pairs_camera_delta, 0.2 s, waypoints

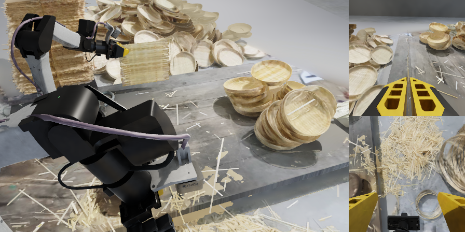R -19 165 527, 45 65 61, 23 57 -79, 94. L -209 -283 1347, 92 5 39, 31 52 -80, 2. Camera 738, 0 -82 -57

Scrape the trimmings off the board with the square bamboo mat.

L: position x=-6 y=+6 z=+12 rotation rx=-0.4 ry=-1.1 rz=-0.2 grip=-2
